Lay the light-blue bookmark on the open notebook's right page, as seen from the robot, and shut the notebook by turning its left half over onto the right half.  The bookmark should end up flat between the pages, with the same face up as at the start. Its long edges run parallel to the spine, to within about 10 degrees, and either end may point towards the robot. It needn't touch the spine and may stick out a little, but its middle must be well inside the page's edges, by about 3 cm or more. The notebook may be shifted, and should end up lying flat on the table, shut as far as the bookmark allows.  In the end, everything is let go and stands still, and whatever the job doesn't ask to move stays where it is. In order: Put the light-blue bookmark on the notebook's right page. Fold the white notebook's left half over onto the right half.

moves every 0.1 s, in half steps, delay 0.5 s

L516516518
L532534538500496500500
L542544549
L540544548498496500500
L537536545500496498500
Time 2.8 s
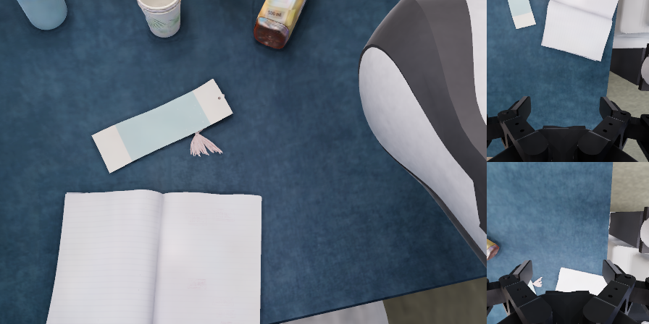C569 R550644321501600502520502402085e574563203 L424646294499600502524502403085e453563178

L537536545500496498500
L539540546500496500500
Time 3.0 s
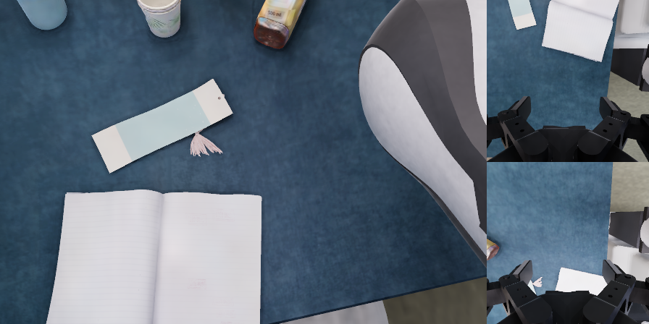C569 R550644321501600502520502402085e574563203 L428651298498600502526502403085e452561182

L538538548500494500500
L539536546
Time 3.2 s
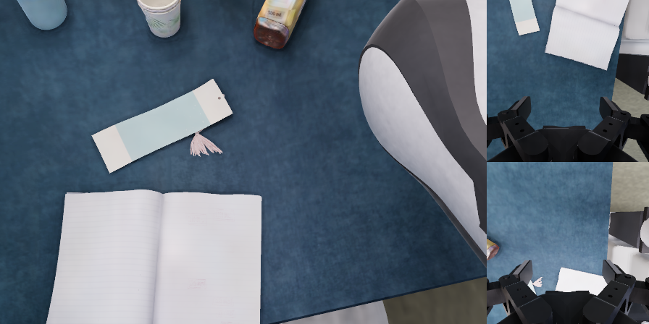C569 R550644321501600502520502402085e574563203 L431654302499600501527502404085e452559186

L537538545500496498500
L537540545500496500500
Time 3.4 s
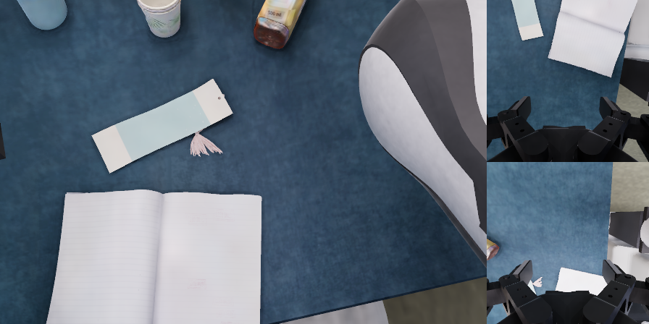C569 R550644321501600502520502402085e574563203 L435658306499600502528502404085e451558192

L539538546498496500500
L541540546498496500500
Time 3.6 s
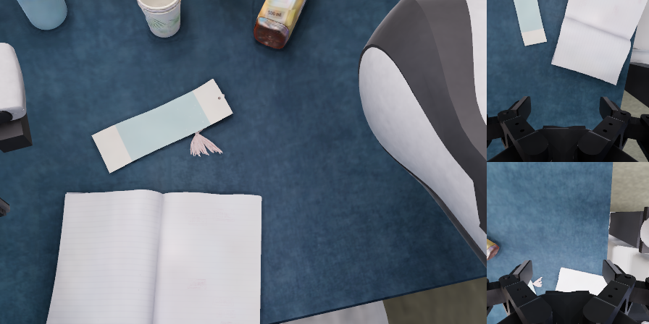C569 R550644321501600502520502402085e574563203 L439661310499600501530502404085e450556198

L536538547500496500500
L535538545500496500500
